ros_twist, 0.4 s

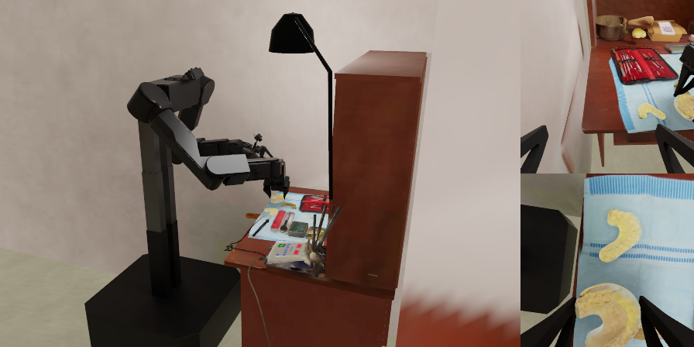R 433 73 36, -6 34 -94, 99 17 0, 59. L 333 241 124, 93 3 -35, 2 -100 -2, 99. Camera 1010 -1656 804, -33 88 -34, 93 35 0

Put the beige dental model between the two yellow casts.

right_twist: {linear: {x: 0.003, y: -0.001, z: -0.024}, angular: {x: 0.00, y: 0.00, z: 0.00}}
right_gripper: {position: 0.018}
left_twist: {linear: {x: 0.000, y: 0.000, z: 0.000}, angular: {x: 0.00, y: 0.00, z: 0.00}}
left_gripper: {position: 0.099}
